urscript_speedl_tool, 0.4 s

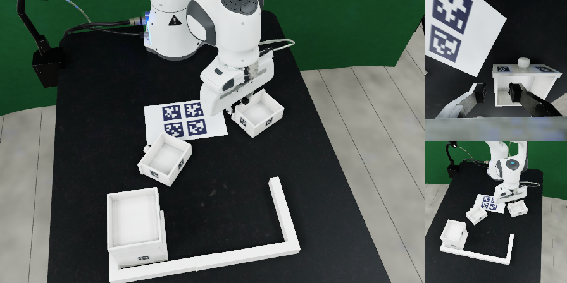R 66 707 583, 5 100 -6, 78 0 62, 35. Camera 776, 0 83 55, 100 0 0

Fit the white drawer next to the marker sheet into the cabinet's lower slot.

speedl(in_tool([0.001, 0.000, 0.030, 0.00, 0.00, 0.00]), a=5)
rq_move(142)
